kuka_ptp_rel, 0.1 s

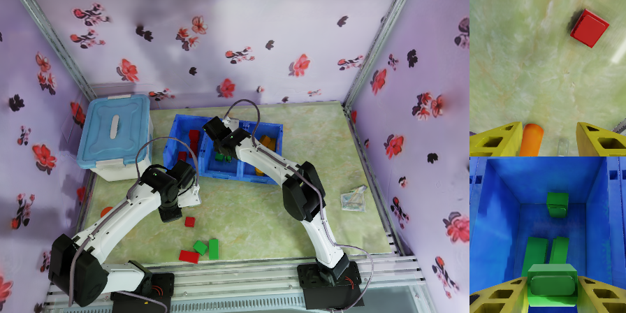R joints 41 128 115 -46 23 44, 463 5 135, 61 1 -79, -13 -99 -11, 31. L joints -34 80 64 -73 -14 38, 216 208 136, 15 19 -97, -94 -29 -20, 38. Camera -105 -3 953, 53 -2 -85, -6 -100 -2

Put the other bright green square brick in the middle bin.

R: PTP_REL {A1 -0.37, A2 1.97, A3 1.18, A4 -0.40, A5 0.11, A6 0.05}
R: GRIP(0.0)
L: PTP_REL {A1 -6.50, A2 -1.45, A3 -3.45, A4 0.86, A5 1.37, A6 -1.55}
L: GRIP(44.1)
